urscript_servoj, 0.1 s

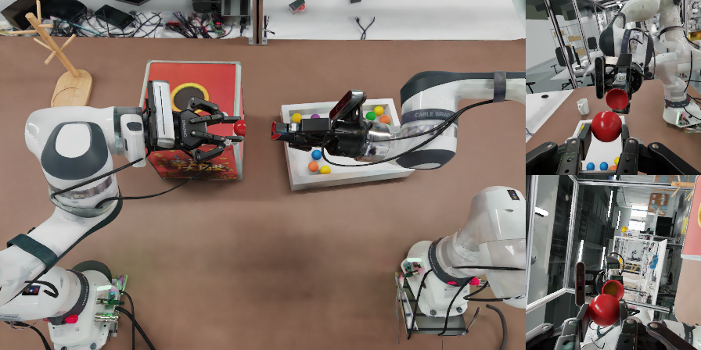R joints 83 -36 -33 -157 136 133 -81, 250 -49 467, 10 98 17, 18 15 -97, 34. L joints -8 -43 -39 -149 -113 127 116, 263 40 467, 11 -96 -26, -98 -7 -17, 34. Camera -73 23 1027, 38 -5 -92, -9 -100 2
servoj([1.4523, -0.6233, -0.5815, -2.7389, 2.3731, 2.3264, -1.4145]) # right
rq_move(152) # right
servoj([-0.1351, -0.7515, -0.6831, -2.6020, -1.9738, 2.2156, 2.0171]) # left
rq_move(152) # left

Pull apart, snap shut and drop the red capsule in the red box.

servoj([1.4520, -0.6238, -0.5640, -2.7292, 2.3859, 2.3660, -1.4149]) # right
rq_move(255) # right
servoj([-0.1581, -0.7981, -0.6692, -2.6241, -1.9693, 2.2186, 1.9935]) # left
rq_move(255) # left
